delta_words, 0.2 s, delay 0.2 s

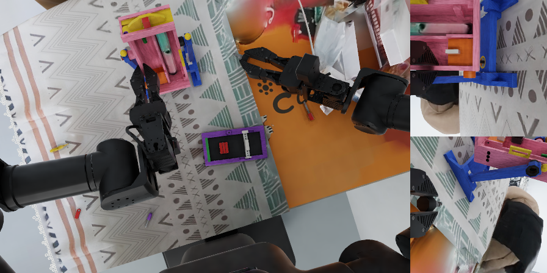R 124 755 213, -77 48 43, 48 0 88, 24. L -147 668 158, -23 48 85, -97 0 -26, 7. Camera 808, 1 100 -1, 100 -1 0

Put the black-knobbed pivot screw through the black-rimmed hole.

R left 17 up 22 away 3 tipaway 7 ccw 8 tipleft 1 close 24 L right 0 tipaway 0 close 7
